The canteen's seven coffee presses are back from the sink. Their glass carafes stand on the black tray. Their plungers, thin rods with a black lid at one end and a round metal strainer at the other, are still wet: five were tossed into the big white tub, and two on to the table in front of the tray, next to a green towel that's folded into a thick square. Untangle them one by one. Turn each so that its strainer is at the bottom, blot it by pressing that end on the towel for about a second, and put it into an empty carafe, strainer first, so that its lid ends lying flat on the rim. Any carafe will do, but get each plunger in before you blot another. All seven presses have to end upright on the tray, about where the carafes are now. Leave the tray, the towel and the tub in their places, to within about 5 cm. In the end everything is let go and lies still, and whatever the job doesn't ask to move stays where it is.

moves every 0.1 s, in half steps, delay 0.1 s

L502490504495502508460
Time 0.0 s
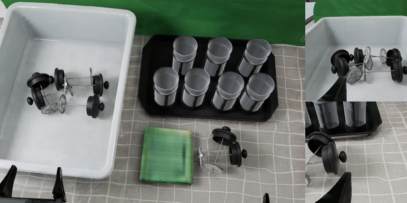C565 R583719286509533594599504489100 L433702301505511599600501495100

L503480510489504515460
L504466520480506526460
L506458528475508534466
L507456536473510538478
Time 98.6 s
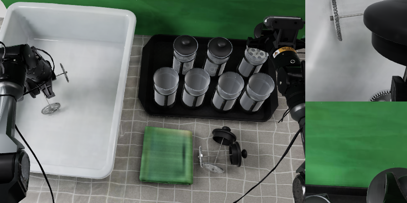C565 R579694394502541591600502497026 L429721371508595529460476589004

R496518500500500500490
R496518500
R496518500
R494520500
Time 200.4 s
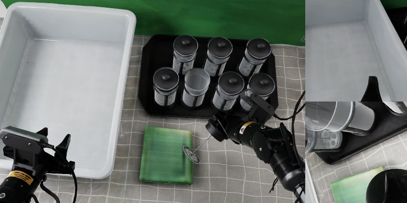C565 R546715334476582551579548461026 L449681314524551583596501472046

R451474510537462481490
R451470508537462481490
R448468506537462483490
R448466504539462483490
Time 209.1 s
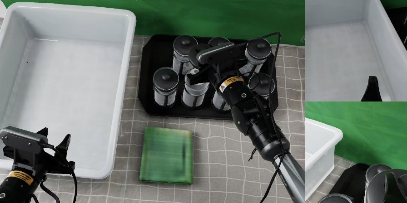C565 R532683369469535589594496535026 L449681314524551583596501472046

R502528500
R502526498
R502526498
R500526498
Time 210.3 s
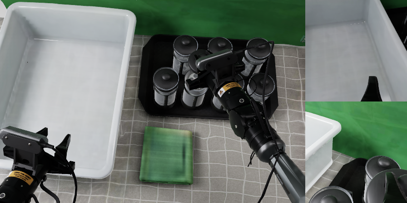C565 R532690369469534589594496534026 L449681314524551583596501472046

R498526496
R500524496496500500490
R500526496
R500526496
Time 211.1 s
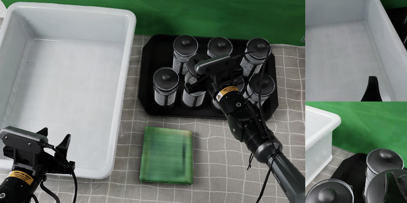C565 R532695369469535588594496534026 L449681314524551583596501472046

R496524494
R498526494
R498526494
R498528496
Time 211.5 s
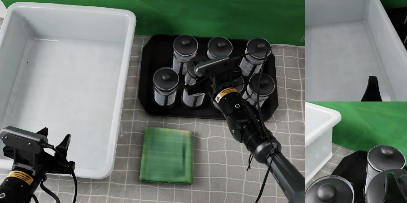C565 R532697369469536588594496535026 L449681314524551583596501472046

R498528496
R498524496
R500526496
R500526496
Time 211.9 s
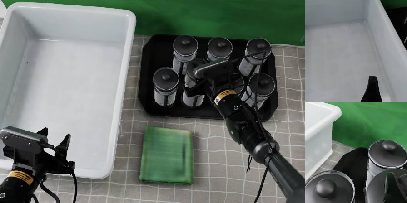C565 R532700369469536588594496535026 L449681314524551583596501472046

R500524496
R500524496
R500526496
R500524496
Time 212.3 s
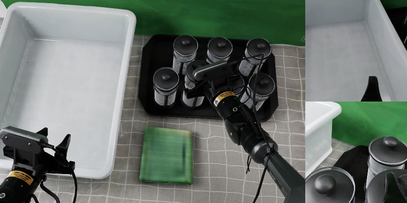C565 R532702369469536588594496535026 L449681314524551583596501472046

R500526496
R500526496
R502524496
R500524494
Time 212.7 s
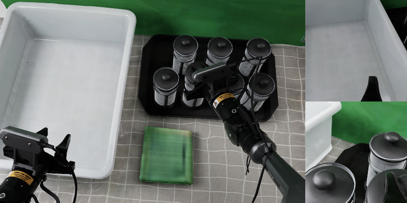C565 R532705369469536588594496535026 L449681314524551583596501472046

R500526494
R500524496
R500526496
R500526496
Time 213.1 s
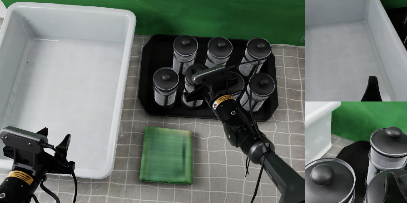C565 R532708369469536588594496535026 L449681314524551583596501472046

R500524494
R500524494
R500526494
R500524496
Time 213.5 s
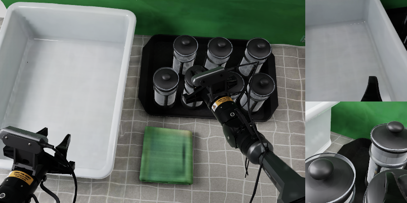C565 R532710369469536588594496535026 L449681314524551583596501472046

R500520496
R500514494
R500510494
R501510494
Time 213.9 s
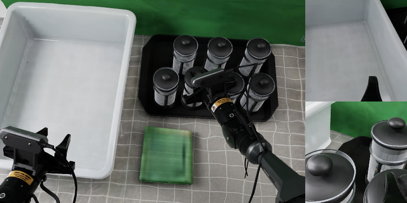C565 R532712370469536588594496535026 L449681314524551583596501472046

R501508494
R500508496
R500504496
hold
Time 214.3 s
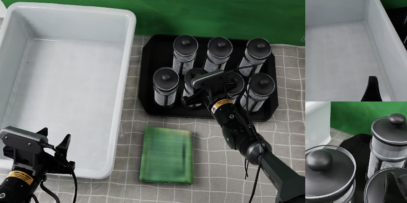C565 R532713369469537588594496535026 L449681314524551583596501472046

hold
hold
hold
R498500500500500500522
R500498500500500500522
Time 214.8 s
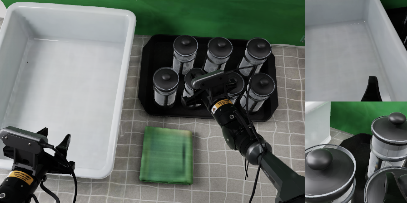C565 R532713369469537588594496535027 L449681314524551583596501472046

R498498500500500500518
R498500500
hold
hold
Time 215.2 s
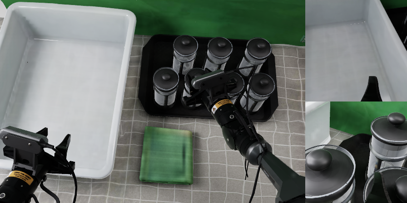C565 R532713369469537588594496535046 L449681314524551583596501472046

hold
R505488494
R513476485
R528458474500504500500
R541450466498508500500
R567444464498512498500
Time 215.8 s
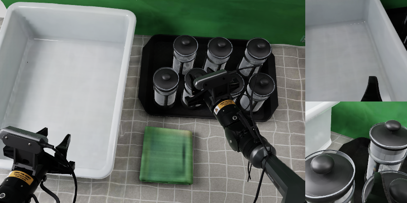C565 R533708366469536588594496534046 L449681314524551583596501472046

R587444465496516498500
R594450466496518498500
R588458467496518498500
R574470470496514498500
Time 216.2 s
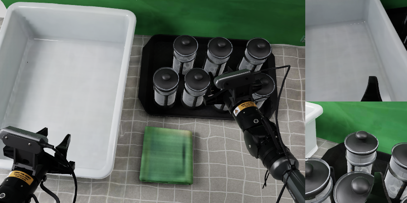C565 R546697361477535591596496526046 L449681314524551583596501472046

R571474466496516498500
R573474462496516500500
R569474462496514498500
R567476462496514498500
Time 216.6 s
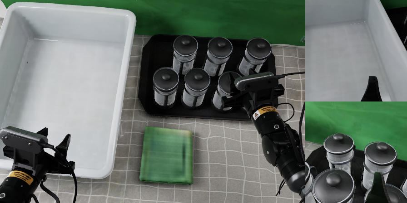C565 R557690356484535592598495519046 L449681314524551583596501472046

R561480463496514498500
R553486465496512498500
R544490468496510500500
R532496477496508500500
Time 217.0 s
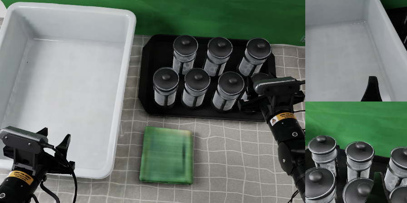C565 R566685351491535593599495512046 L449681314524551583596501472046

R526498480496508500500
R525500482496506500500
R523500482496506500500
R523502484498506498500
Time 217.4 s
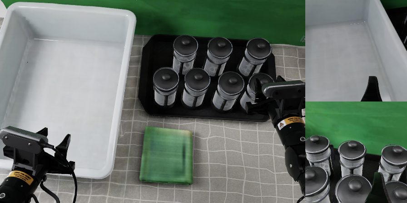C565 R569684348493535593600496509046 L449681314524551583596501472046

R521502486498506498500
R521502486496506498500
R519500486496506500500
R517502489
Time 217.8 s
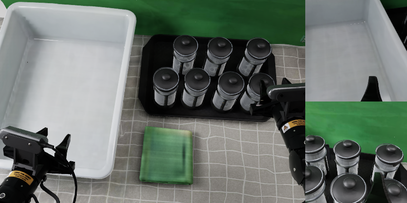C565 R572683346495535593600495507046 L449681314524551583596501472046

R511504491
R510506495
R508508495
R508508495
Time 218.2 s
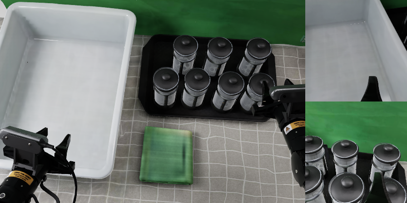C565 R573682345496536593600496506046 L449681314524551583596501472046

R508508495
R506506498
R504504498
hold
hold
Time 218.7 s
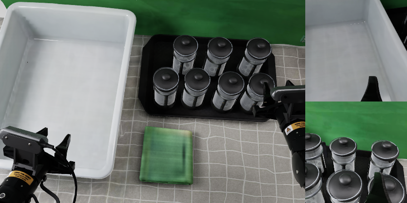C565 R574683345497537593600496505046 L449681314524551583596501472046

hold
hold
hold
hold
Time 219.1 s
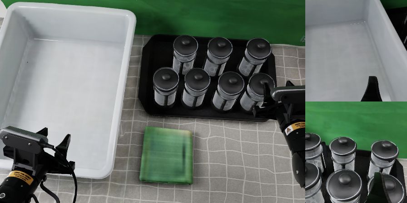C565 R574683345497537593600496505046 L449681314524551583596501472046

hold
hold
hold
hold
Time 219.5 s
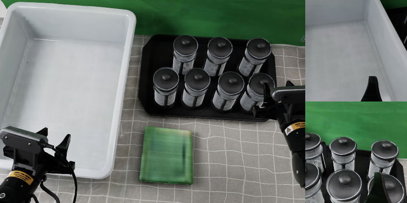C565 R574683345497537593600496505046 L449681314524551583596501472046

hold
hold
hold
hold
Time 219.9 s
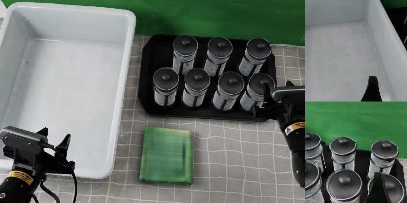C565 R574683345497537593600496505046 L449681314524551583596501472046

done
